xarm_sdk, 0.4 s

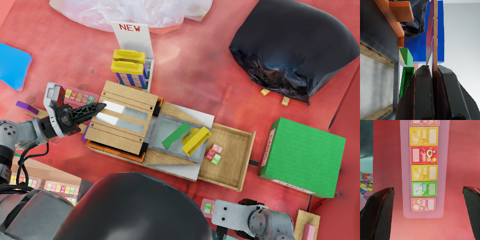R 137 -147 62, -4 17 -98, 97 23 0, 47. L 204 243 148, 78 -62 -5, 1 -6 100, 2. Camera 115 -1 788, 22 11 -97, 46 -89 0
right.set_servo_cartesian([137.4, -146.9, 61.6, -179.9, -10.0, 103.0])
right.set_gripper_position(488)
left.set_servo_cartesian([203.6, 243.1, 148.1, 92.7, -2.3, 51.2])
left.set_gripper_position(25)

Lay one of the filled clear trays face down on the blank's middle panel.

right.set_servo_cartesian([134.5, -148.6, 58.7, -179.5, -9.7, 103.0])
right.set_gripper_position(494)
left.set_servo_cartesian([204.0, 243.9, 149.4, 92.4, -2.5, 51.4])
left.set_gripper_position(6)
